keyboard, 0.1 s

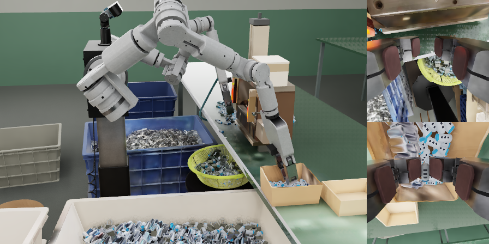R 391 712 1321, 32 94 13, -15 -9 99, 17. L 233 640 1905, 25 96 -15, -6 -14 -99, 40. Camera 769, 0 34 94, 100 0 0

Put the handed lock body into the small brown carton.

R> z18 L> x3
